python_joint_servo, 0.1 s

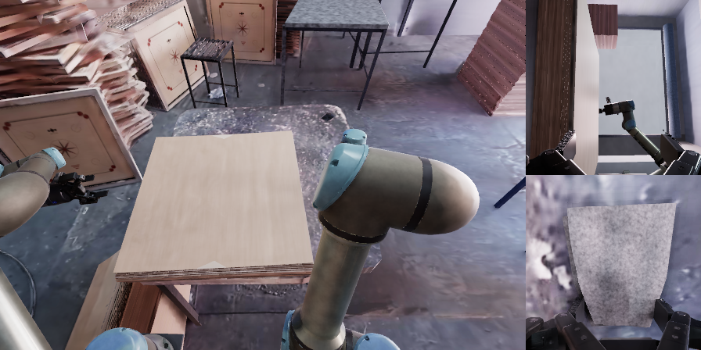R joints 73 -65 108 -123 -94 -195, 531 -316 8, -17 -1 -98, -1 -100 1, 73. L joints 129 -36 63 -24 -155 274, 511 555 147, 23 -97 3, -1 3 100, 88. Camera -60 -54 895, 64 3 -77, 3 -100 -2
right.servo_j([1.281, -1.135, 1.880, -2.153, -1.632, -3.405])
right.gripper.move(0.073)
left.servo_j([2.245, -0.634, 1.107, -0.419, -2.697, 4.782])
left.gripper.move(0.088)

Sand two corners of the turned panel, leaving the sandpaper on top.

right.servo_j([1.281, -1.139, 1.879, -2.149, -1.631, -3.400])
right.gripper.move(0.061)
